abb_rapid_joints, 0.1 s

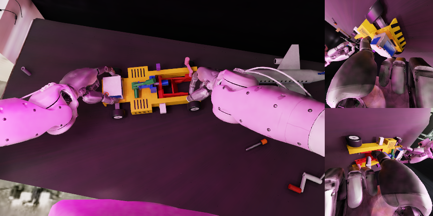R joints 106 -20 -49 83 -31 -8 -20, 494 -40 101, -22 36 -91, -93 21 31, 10, tips -43 -87 195, -41 -102 193, -26 -78 97, -6 -81 91, 13 -87 80. L joints 90 -54 -40 92 -58 -30 -11, 485 209 72, 13 -49 -86, 93 37 -8, 83, tips -61 52 195, -64 151 194, -28 80 95, -8 83 91, 11 89 80. Camera 220 2 802, 30 5 -95, 16 -99 0
T_ROB_R: MoveAbsJ [106.4,-20.4,-48.7,83.1,-31.0,-8.0,-20.0], vmax, fine, tool0;
T_ROB_R: g_MoveTo 10.0;
T_ROB_R: Set_thumb [-43.0,-86.6,194.7];
T_ROB_R: Set_index [-41.2,-101.9,193.0];
T_ROB_R: Set_middle [-26.1,-78.4,96.9];
T_ROB_R: Set_ring [-6.4,-81.1,91.3];
T_ROB_R: Set_little [12.7,-87.2,79.9];
T_ROB_L: MoveAbsJ [90.2,-53.7,-40.3,91.6,-57.9,-30.1,-11.0], vmax, fine, tool0;
T_ROB_L: g_MoveTo 83.1;
T_ROB_L: Set_thumb [-61.0,52.1,194.7];
T_ROB_L: Set_index [-64.3,150.6,194.4];
T_ROB_L: Set_middle [-27.9,80.4,94.6];
T_ROB_L: Set_ring [-8.5,82.7,90.8];
T_ROB_L: Set_little [10.7,88.9,80.4];

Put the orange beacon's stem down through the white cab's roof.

T_ROB_R: MoveAbsJ [115.9,-25.1,-54.4,93.2,-39.6,-7.4,-20.0], vmax, fine, tool0;
T_ROB_R: g_MoveTo 19.8;
T_ROB_R: Set_thumb [-44.8,-83.3,196.4];
T_ROB_R: Set_index [-42.6,-106.2,195.0];
T_ROB_L: MoveAbsJ [95.8,-57.7,-40.4,97.4,-59.0,-26.3,-14.3], vmax, fine, tool0;
T_ROB_L: g_MoveTo 84.4;
T_ROB_L: Set_middle [-27.8,80.4,94.7];
T_ROB_L: Set_ring [-8.5,82.8,90.6];
